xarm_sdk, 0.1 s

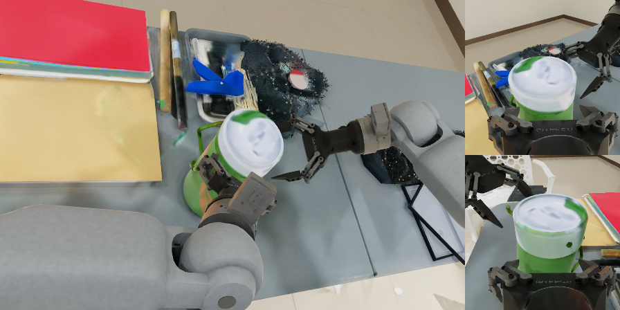R 440 -221 186, 6 82 -57, 100 -7 0, 101. L 395 -133 225, 65 -51 -57, -61 -79 1, 101. Camera 145 196 811, 39 -44 -81, -19 -90 40
right.set_servo_cartesian([440.4, -221.5, 186.1, -179.7, -55.0, 85.7])
right.set_gripper_position(840)
left.set_servo_cartesian([394.6, -133.2, 224.8, 179.2, -55.5, -37.2])
left.set_gripper_position(845)

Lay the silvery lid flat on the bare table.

right.set_servo_cartesian([446.4, -225.5, 196.3, -179.8, -55.0, 87.0])
right.set_gripper_position(850)
left.set_servo_cartesian([403.5, -121.1, 226.7, 179.8, -55.2, -46.3])
left.set_gripper_position(850)
